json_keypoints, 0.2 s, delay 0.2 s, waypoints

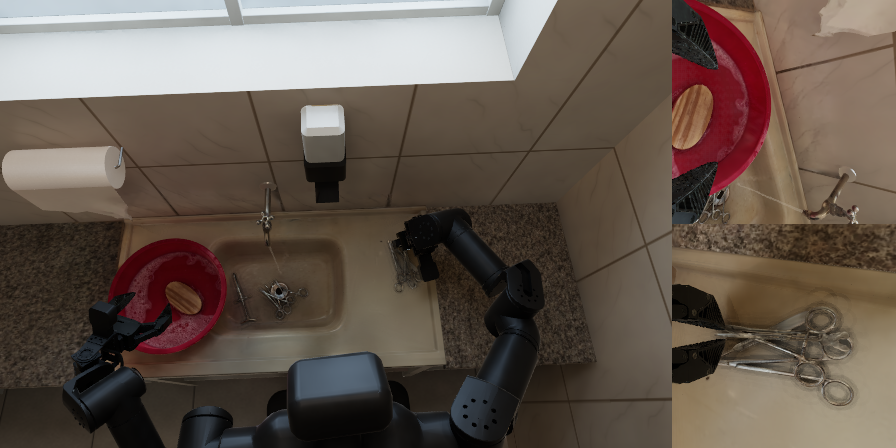R 533 -244 23, 25 6 -97, -22 98 0, 12. L 376 451 212, 76 -28 -58, -36 -93 -2, 95. Camera 70 -10 1346, 38 -2 -92, -8 -100 -1
{"right": {"points": [502.9, -250.5, 138.8, 536.8, -259.2, 23.0, 529.9, -228.4, 22.9]}, "left": {"points": [285.2, 484.7, 282.2, 355.8, 397.1, 211.2, 397.1, 504.0, 213.0]}}

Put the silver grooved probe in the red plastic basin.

{"right": {"points": [502.4, -250.6, 134.5, 536.4, -259.0, 18.7, 529.6, -229.0, 18.6]}}
